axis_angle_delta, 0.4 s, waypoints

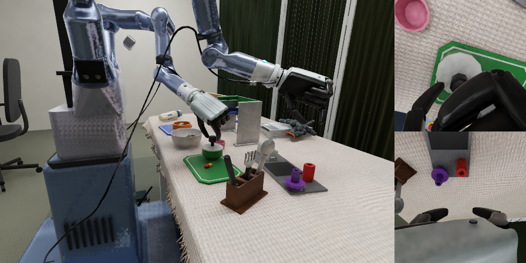R 520 -372 164, -7 -49 -87, 99 -13 0, 37, tips -11 68 132, -10 127 139, -16 85 83, -34 84 78, -53 89 76. L 331 -172 78, 1 -2 -100, 34 -94 3, 40, tips 21 64 129, 24 126 135, 23 85 77, 39 86 69, 57 92 62. Camera 102 -782 286, 27 92 -28, 96 -28 0

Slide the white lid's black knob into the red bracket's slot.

right rotation: -0.88 -0.47 0.07 0.1; gripper: 4.3; thumb: 0.0 0.0 0.0; index: 0.0 0.0 0.0; middle: 0.0 0.0 0.0; ring: 0.0 0.0 0.0
left position: -0.1 0.0 -0.4; rotation: 0.67 0.74 -0.04 0.4; gripper: 0.0; thumb: 0.0 0.7 -0.1; index: 0.0 -0.7 -0.2
